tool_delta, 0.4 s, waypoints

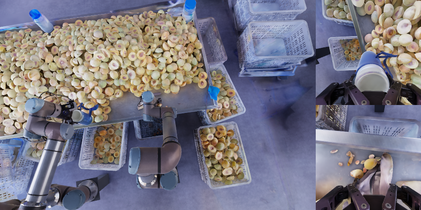R -35 1336 307, 11 99 7, -95 12 -28, 70. L -523 1073 165, 25 97 -3, 11 0 99, 83. Camera 1354, 0 98 22, 100 0 0

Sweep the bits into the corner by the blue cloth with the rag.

R504493502500500499499 L500500500500500500460
